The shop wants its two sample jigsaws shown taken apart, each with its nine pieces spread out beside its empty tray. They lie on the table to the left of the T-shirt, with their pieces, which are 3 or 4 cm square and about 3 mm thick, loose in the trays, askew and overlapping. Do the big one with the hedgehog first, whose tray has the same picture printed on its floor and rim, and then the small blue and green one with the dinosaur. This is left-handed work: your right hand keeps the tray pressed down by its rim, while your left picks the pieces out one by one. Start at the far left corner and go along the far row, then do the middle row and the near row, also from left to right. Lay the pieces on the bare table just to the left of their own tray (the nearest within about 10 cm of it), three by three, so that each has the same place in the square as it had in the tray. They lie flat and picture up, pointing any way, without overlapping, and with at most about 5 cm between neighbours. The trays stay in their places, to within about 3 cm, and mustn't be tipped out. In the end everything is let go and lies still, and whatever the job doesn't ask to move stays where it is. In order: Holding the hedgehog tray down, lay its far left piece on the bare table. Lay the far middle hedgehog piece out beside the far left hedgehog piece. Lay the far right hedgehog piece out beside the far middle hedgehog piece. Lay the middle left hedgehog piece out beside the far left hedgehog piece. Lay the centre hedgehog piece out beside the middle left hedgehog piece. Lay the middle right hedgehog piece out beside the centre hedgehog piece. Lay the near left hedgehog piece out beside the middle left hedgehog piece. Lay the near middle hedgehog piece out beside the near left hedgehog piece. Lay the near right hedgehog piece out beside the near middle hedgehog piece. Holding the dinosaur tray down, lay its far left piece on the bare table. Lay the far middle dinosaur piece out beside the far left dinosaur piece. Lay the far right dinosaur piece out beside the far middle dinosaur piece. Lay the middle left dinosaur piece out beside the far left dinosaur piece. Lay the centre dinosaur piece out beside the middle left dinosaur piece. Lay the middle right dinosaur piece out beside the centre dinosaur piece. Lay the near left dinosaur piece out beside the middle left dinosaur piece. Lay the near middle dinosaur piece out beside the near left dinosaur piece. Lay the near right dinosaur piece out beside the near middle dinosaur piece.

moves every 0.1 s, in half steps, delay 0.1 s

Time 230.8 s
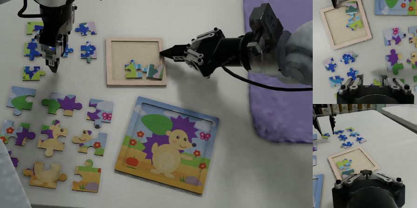C558 R525715403424557531538500592000e643646316 L480710390498600499473498404036e458584317

R502504500 L538494506500536500500
R504504500 L546496506500536498500
R504504500 L544498506500538498500
R504504500 L542500508500536498500
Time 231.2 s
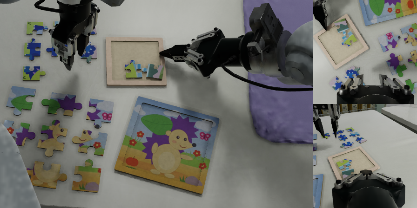C558 R525715403424557531538500592000e643646316 L487709392498600499448498414036e461584319

R504504500 L542500508500536498500
R502504500 L542500508500536498500
R502504500 L542500508500536500500
R504504500 L544500508500536500500e510518509
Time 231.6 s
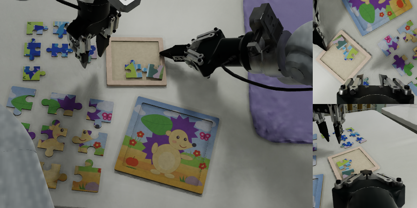C558 R525715403424557531538500592000e643646316 L495709393498600499428498431036e465585321

R504504500 L544500508500536498500e506522508
R504504500 L546502506500536496500
R504504500 L542502508500536498500
R504504500 L542502506500534498500
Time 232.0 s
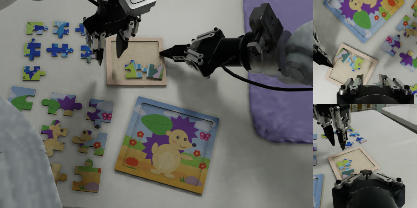C558 R525715403424557531538500592000e643646316 L503709395498600500412498453036e468588323

R502504500 L534502506500528498500e504524506
R502504500 L528502506500522498500e496526504
R504504500 L528504504500512496500
R504504500 L520504503500508498500
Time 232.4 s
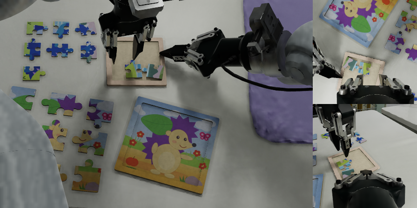C558 R525715403424557531538500592000e643646316 L509710396498600500405498470036e470592324

R504504500 L518504503500508498500
R504504500 L518504503500508498500
R504504500 L518504503500506500500e496524502
R502504500 L516504503500506500500e494526502
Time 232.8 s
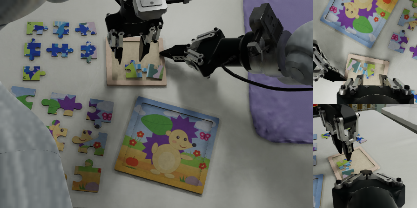C558 R525715403424557531538500592000e643646316 L512711396498600500403498476036e471593325

R502504500 L516502501
R504504500 L504500500
R504504500 L502498502
R504504500
